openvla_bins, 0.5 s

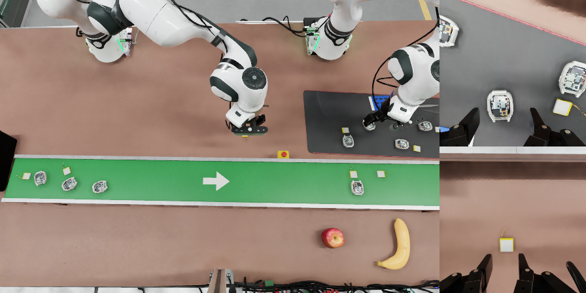R 105 -78 1063, 2 33 94, -100 2 1, 38. L 635 -102 1082, 1 31 95, -96 27 -8, 67. Camera 1055, -2 -33 -94

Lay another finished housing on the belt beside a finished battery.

128 128 128 128 128 128 109 132 125 129 129 127 125 190
